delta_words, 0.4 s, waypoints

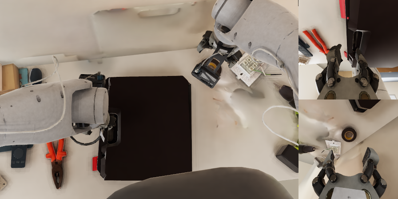R 194 895 354, 0 100 0, -80 0 61, 93. L -138 926 158, 0 100 0, 100 0 -2, 40. Camera 1020, 0 97 24, 100 0 0

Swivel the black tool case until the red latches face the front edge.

R right 0 tipaway 0 open 1 L right 5 down 32 away 1 cw 1 close 1
